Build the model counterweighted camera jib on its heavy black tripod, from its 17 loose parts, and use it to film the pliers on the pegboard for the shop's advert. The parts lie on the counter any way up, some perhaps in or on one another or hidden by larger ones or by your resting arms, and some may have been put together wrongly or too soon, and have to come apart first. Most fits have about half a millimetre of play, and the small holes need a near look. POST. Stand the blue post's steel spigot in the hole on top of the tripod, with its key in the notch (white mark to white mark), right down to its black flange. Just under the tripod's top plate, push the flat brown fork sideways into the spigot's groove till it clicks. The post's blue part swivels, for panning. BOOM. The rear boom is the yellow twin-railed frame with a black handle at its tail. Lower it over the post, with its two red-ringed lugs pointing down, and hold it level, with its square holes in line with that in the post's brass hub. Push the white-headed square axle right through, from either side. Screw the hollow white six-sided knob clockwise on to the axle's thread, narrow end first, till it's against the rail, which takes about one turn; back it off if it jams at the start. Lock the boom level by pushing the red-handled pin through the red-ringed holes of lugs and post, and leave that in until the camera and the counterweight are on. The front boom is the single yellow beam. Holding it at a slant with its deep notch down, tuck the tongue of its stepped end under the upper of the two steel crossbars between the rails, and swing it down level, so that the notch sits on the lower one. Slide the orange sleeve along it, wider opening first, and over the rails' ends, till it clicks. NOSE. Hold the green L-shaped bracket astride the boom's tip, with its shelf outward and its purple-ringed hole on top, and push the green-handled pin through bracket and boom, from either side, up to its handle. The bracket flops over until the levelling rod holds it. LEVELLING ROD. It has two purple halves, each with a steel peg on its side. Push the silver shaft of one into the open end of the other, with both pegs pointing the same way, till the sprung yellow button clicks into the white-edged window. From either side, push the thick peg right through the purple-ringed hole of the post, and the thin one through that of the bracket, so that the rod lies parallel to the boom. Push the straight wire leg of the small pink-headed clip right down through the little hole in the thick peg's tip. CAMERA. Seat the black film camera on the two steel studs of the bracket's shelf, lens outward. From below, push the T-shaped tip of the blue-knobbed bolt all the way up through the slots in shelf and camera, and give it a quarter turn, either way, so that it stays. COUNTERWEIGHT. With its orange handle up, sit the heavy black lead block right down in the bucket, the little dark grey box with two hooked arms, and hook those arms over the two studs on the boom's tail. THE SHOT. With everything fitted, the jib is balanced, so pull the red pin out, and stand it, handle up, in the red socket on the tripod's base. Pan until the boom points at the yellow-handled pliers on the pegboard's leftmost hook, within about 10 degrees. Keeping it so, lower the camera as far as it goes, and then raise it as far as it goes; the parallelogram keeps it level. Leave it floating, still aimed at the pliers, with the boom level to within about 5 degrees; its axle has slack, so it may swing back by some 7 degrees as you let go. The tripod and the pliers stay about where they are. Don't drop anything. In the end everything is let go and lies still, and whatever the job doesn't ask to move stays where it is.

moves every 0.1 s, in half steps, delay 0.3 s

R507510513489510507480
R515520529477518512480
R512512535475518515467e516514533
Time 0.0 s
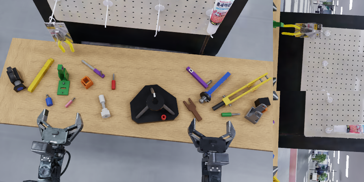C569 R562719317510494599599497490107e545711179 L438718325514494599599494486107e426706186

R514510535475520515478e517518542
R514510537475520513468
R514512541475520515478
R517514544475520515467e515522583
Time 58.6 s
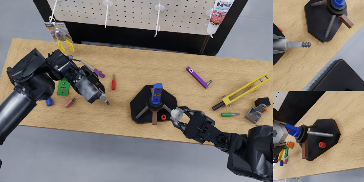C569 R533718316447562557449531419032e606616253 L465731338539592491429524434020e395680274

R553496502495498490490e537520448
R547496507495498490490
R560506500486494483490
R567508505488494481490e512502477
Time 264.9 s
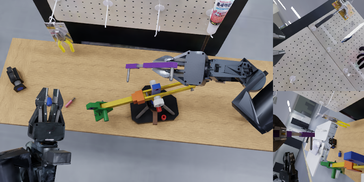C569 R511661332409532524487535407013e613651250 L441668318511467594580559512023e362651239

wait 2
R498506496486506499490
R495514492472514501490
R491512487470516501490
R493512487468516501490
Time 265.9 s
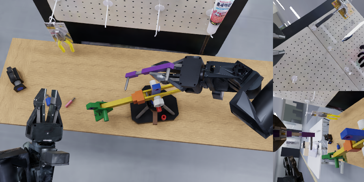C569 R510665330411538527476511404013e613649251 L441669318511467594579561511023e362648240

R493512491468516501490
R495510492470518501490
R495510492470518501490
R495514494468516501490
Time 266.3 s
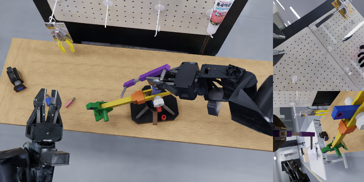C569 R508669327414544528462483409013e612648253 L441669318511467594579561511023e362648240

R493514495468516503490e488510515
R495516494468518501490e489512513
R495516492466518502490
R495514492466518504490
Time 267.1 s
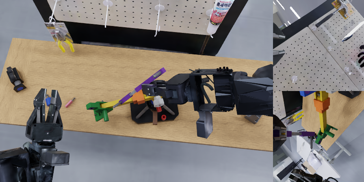C569 R505676323420555525443443441013e608650258 L441669318511467594579561511023e362648239

R495518492468516501490
R495520492468518501490
R493520491466518502490
R493520487466516502490
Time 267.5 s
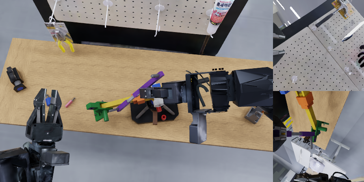C569 R503679320422559521438431462013e607650259 L441669318511467594579561511023e362648239

R493520489468516501490
R493520489466518504490e498522498
R493520487466518504490e498522496
R491518487466516504490
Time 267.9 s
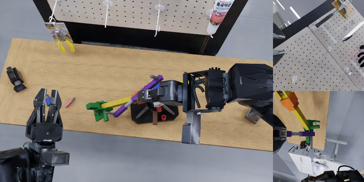C569 R502683318424563515436424492013e607652259 L441669318511467594579561511023e362648239

R491518487466516502490
R493520487466516502490
R492520485468516501490
R493520487468518501490
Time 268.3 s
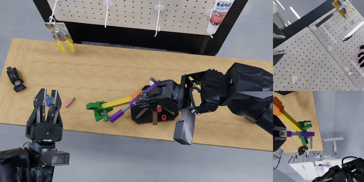C569 R501687316424564509438424520013e607655259 L441669318511467594579561511023e362648239

R492520485466516502490
R494520485466516502490
R493518487466518502490
R492518485466516502490
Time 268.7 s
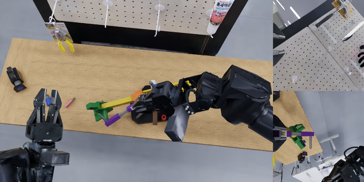C569 R499691314424564503444431546013e606657258 L441669318511467594579561511023e362648239

R492518485466516502490e496520498
R491520487466516502490e496522498
R491514487468516503490
R493514487468516503490
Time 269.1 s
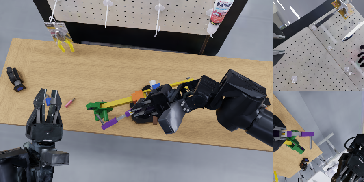C569 R498694312423563497451444567013e606658258 L441669318511467594579561511023e362648239

R493514487468518501490
R491516489466518502490
R491514487466516504490
R493516489468516503490
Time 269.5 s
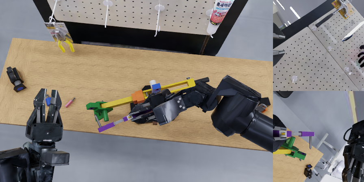C569 R496698309421560491463465586013e605662258 L441669318511467594579561511023e362648239

R492516499468518501490
R489514507468518501490
R492506517482510502490
R496502521
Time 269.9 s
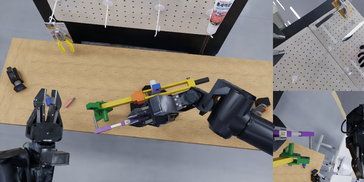C569 R494702306418556486476488596013e604663258 L441669318511467594579561511023e362648239

R498498518
R498498516
R498496518e489510507
R496496519e489510507
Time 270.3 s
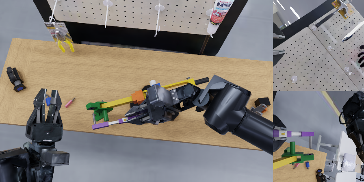C569 R492704308417553485482500598013e602665261 L441669318511467594579561511023e362648239

R498498514498502500490
R499498508
R500496504
R500496502
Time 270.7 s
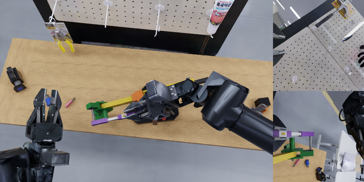C569 R492704311417553485482500598013e600666262 L441669318511467594579561511023e362648239

R500496502
R500496502
R500496502
hold
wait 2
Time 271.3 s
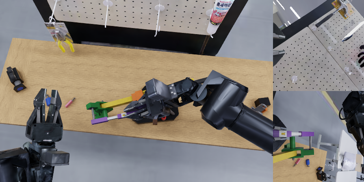C569 R492704312417554485482500598013e599666262 L441669318511467594579561511023e362648239

hold
R500504496500496498490
R497508492502494496490
R495510494502496496490
R497506494
R500504498
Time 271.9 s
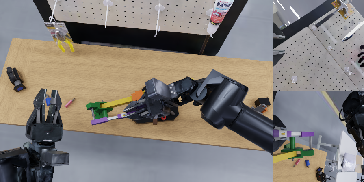C569 R492704312417554484481500598013e599666263 L441669318511467594579561511023e362648239

hold
hold
hold
hold
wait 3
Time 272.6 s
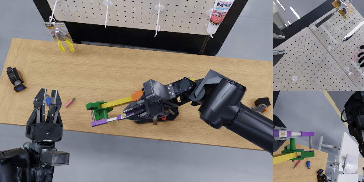C569 R491705311418555483479500598013e598666263 L441669318511467594579561511023e362648239

hold
R500498502
R498498504
R497498508
R497500508
R499500508
R499498508
R497498510
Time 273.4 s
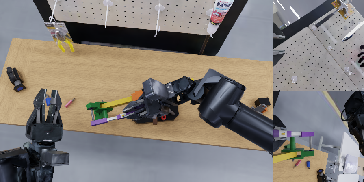C569 R491705312419555483479500598013e598666264 L441669318511467594579561511023e362648239

R497500510
R499500508
R499498506
hold
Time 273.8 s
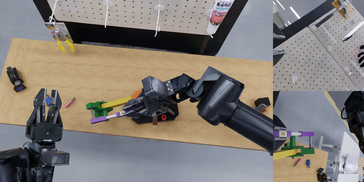C569 R490705314419555483479500598013e597666265 L441669318511467594579561511023e362648239

hold
hold
hold
R506494501
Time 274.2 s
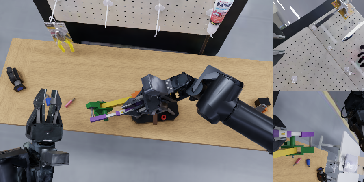C569 R490705315419555483479500598013e596666265 L441669318511467594579561511023e362648239

R512490503
R517486504
R515486504
R517488504
R519490506
R513492505
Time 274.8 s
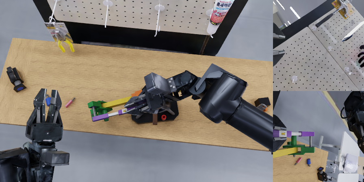C569 R492703315419556483479500598013e597665265 L441669318511467594579561511023e362648239

R511494505
R512494503
R513496505
R513496505
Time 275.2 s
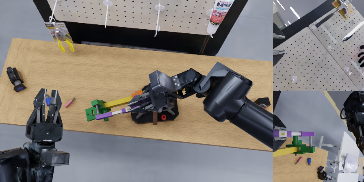C569 R495701316419556482479500598013e599664264 L441669318511467594579561511023e362648239

R515496504
R515496506
R509498505
R504498504
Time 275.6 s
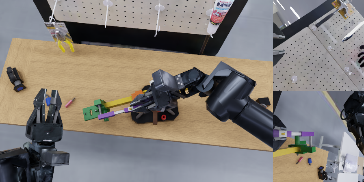C569 R497701316419555482479500598013e599664263 L441669318511467594579561511023e362648239

R504498502
R504498502
hold
hold
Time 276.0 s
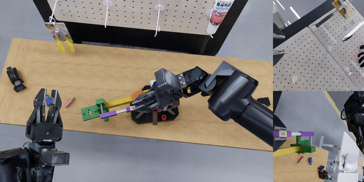C569 R499701317419555482479500598013e600664263 L441669318511467594579561511023e362648239

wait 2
R500500500500498498490
R500500502
R499500506
R499502508
R497502508
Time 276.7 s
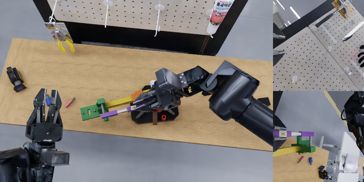C569 R499700317419556482479500598013e600663263 L441669318511468594579561511023e362648239

R497504506
R497504506
R497502506
R499502506
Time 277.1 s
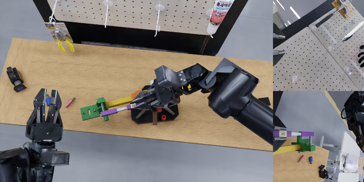C569 R499700319419556482479500598013e599663264 L441669318511468594579561511023e362648239

R498502504
hold
hold
hold
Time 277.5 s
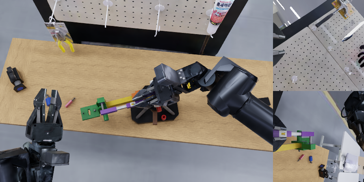C569 R499700320419556482479500598013e598663265 L441669318511468594579561511023e362648239

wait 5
R500500502
R499500508
R497500512
R497500512
R497502512
R497500512
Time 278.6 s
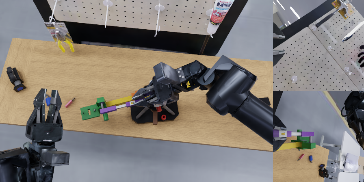C569 R498700321419556482478500598013e597663266 L441669318511468594579561511023e362648239

R497500512
R497500512
R498500514
R499500508
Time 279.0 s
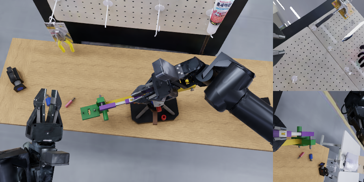C569 R498700324419556482478500598013e596663267 L441669318511468594579561511023e362648239

hold
hold
hold
R500500500500500502514 L497528510490502501500
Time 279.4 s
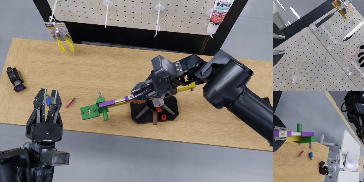C569 R497700326419556482479500598013e594663268 L441669318511468594579561511023e362648239

R500500500500500500511 L496558521478504502500
R500502500498500500509 L492564521476502503500
L492562519478502502500
L494568521476504503500
L494562521476504503500
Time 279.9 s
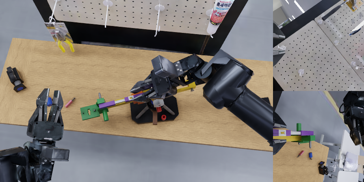C569 R497700326419556482478500598022e594663268 L440676321513477596578562504023e362648239

R506496499 L492560519476504503500
R512492501 L492564521476504503500
R515490504 L492556519480504502500
R515486506 L492556517478504500500
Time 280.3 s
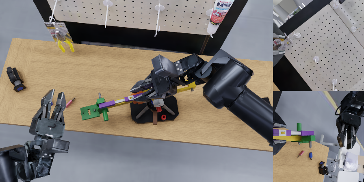C569 R497700326419556481478501598023e594663268 L439690325517496598577563490023e362650239

R519484506 L492564517474504501500
R519486506 L492552515480504500500
R525480509 L492552515478504498500
R535474510 L489564513474504497500
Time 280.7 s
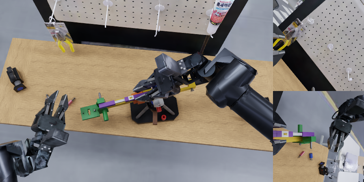C569 R500699326419556481478501598023e595662268 L438704328521514597576560475023e362652238

R531478511 L489546513482502498500
R513488507 L489548509480502498500
R502496502 L491560507471506495500
L489540507482504498500
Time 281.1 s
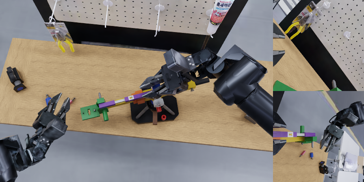C569 R505695327419556481478501598023e597661267 L437716330525531592575554462023e363654238

L485538510481502496500
L487558505469504491500
L477558510467504491500
L479544510473502491500
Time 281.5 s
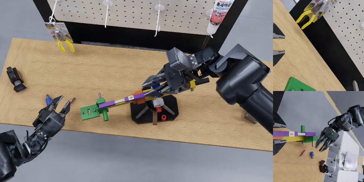C569 R506694327419556481478501598023e598660266 L435727330529545584575544451023e363657238

L483522512485500494500e504516496
L485520508485500492500e504514496
L482526502479500490500
L480524504481500492500
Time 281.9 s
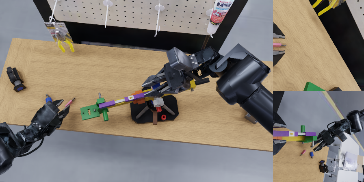C569 R506694327419556481478501598023e598660266 L432738331535561571576527440023e364659238

L487506509491500495500
L489506507494500497500
L490510505491502495500
L488510505489500495500
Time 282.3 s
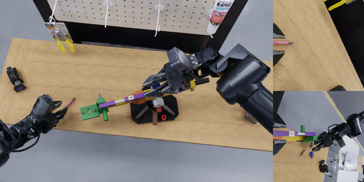C569 R506694328419556482478501598023e598660266 L430743331540567563576514437023e364661238

L488510505489500495500
L490508505491500495500
L488508505491498495500
L492504505496500496500
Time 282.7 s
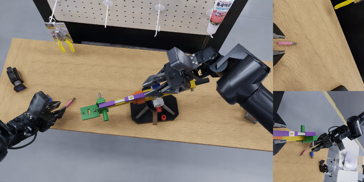C569 R506694328419556482478501598023e598660266 L428745331542570558576507436023e365662238

L496500504
hold
hold
hold
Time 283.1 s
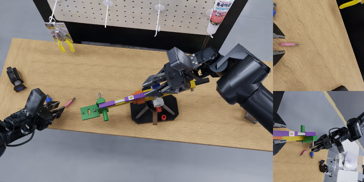C569 R506694328419556482478501598023e598660266 L426747331545571554576501435023e365664239

L509514513500498500494
L519532526500498500494
L525530528
L521520524
L514514519
L510514515
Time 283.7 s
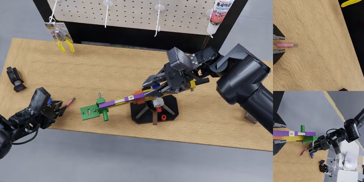C569 R506694328419556482478501598023e598660266 L429751334544572554577501436019e368670240

L505508510500500500482
L502502504500500500482
L500500500500500500492
hold
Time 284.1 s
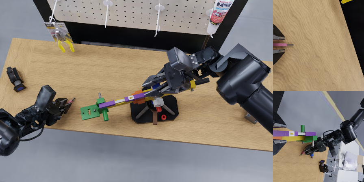C569 R506694328419556482478501598023e598660266 L431755338545571554577501436014e371676241

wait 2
L498492500
L500482500
L498470502
L498466502
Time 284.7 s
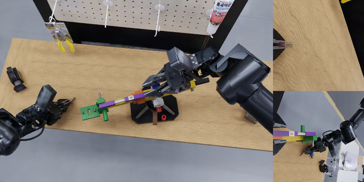C569 R506694328419556482478501598023e598660266 L432754338545571554577501436006e371676241

L496456502
L498448500
L496466502
L496490502
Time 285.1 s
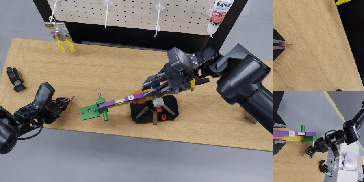C569 R506694328419556482478501598023e598660266 L432749338545571554577500436006e370673242

hold
hold
R527494491 L500488500494494497496
R556486482 L502476500487486493495
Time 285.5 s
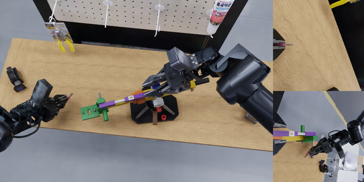C569 R506694328419556482478501598023e599660266 L432743338545571554577501436006e368669242

R568484481 L505464508487484491495
R542488483 L505472508491490495495
R542490483 L505472508493490495495
R554488478 L509470505489486491495
R566486479 L507466507487484489495
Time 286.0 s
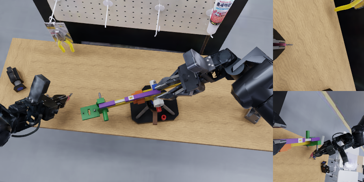C569 R517692324419556482479501598023e604658260 L432740337543574551582491443006e368669243

R542492483 L503474508493490493495
R543492485 L503474510493490495495
R554490478 L504472504487486491495
R568486479 L505462510487484489495
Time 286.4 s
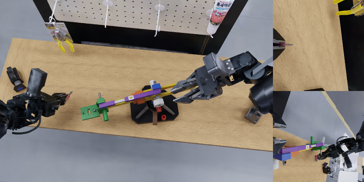C569 R528689321419556482479501598023e610656253 L433735337543576549586482453006e369669245

R544492483 L501474510493488495495
R515498494e505510487 L505466510489486491495
Re500512498 L509456505478478486495
R496502498 L507446513480474484495
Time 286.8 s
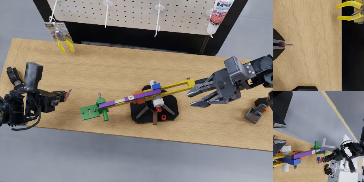C569 R539686317419556482479501598023e614655247 L434730338542578546589473463006e370670247

R498504498 L509446511480474484495
L511450509478474486495
L513452509478474486495
L517456508478476484495
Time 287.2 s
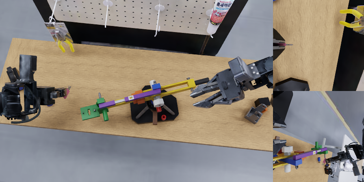C569 R540686316419556482478501598023e615656246 L436722338543581540590460483006e371670250

L519458506478476484495
L524460503478474484495
L530460501478476484495
L534464498478476484495
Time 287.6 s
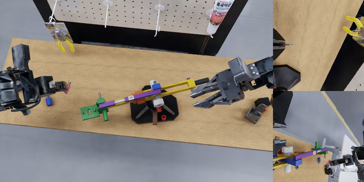C569 R540686316419556482478501598023e615656246 L439713339545582534586450508006e372670253

L536464500478476486495
L542466498476476486495e520524514
L546464499478476484495e522526516
L550464499478478482495
